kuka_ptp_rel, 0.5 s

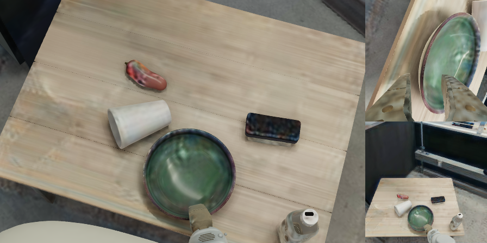R joints -53 57 89 134 -113 43 -11, 369 -25 53, 61 33 -72, 64 34 69, 42. Camera 128 -57 1289, 34 9 -94, 26 -96 0

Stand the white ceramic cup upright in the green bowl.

PTP_REL {A1 18.66, A2 -17.48, A3 -1.51, A4 -7.57, A5 32.81, A6 3.39, A7 -8.83}
GRIP(113.8)
